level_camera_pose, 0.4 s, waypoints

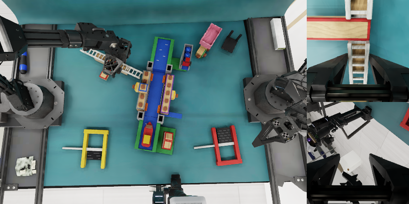R 291 539 3, -67 60 -44, 64 77 7, 49. L -137 763 315, -1 100 -1, 44 1 90, 34. Camera 800, 0 98 21, 100 0 0
R573635251433560456564577507049 L466691329499600499544501590034

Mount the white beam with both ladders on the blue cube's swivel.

L466679329499600499544501590050
